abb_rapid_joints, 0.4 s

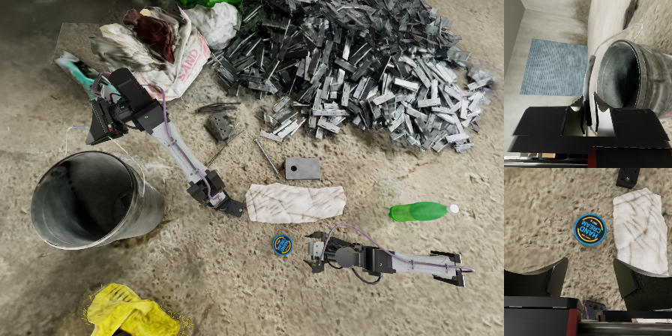R joints 104 36 30 -30 0 0, -57 -83 150, -20 79 -58, 97 24 0, 87. L joints 59 89 104 -34 -75 62, 13 666 476, -71 70 -8, 18 7 -98, 11. Camera -59 170 1058, 25 7 -97, 34 -94 2
T_ROB_R: MoveAbsJ [104.1,35.7,29.9,-29.7,0.3,0.4], vmax, fine, tool0;
T_ROB_R: g_MoveTo 86.6;
T_ROB_L: MoveAbsJ [58.9,88.8,104.3,-33.7,-75.3,61.9], vmax, fine, tool0;
T_ROB_L: g_MoveTo 11.1;

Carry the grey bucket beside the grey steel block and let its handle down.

T_ROB_R: g_MoveTo 87.0;
T_ROB_L: MoveAbsJ [65.7,81.4,95.4,-9.9,-66.6,86.7], vmax, fine, tool0;
T_ROB_L: g_MoveTo 0.0;
